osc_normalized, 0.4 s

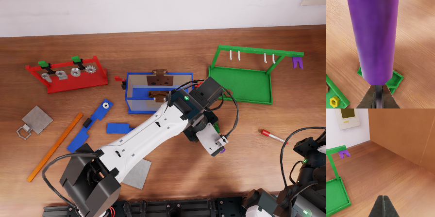R 192 -410 255, 75 -62 -22, -64 -77 0, 0. L 236 -116 139, -8 -44 -90, -54 78 -33, 6. Camera 72 27 797, 35 -1 -94, -4 -100 0

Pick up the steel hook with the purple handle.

[-0.001, 0.000, 0.000, 0.000, 0.000, 0.000, 1.00, 0.014, 0.125, 0.127, -0.282, 0.247, 0.267, 1.00]
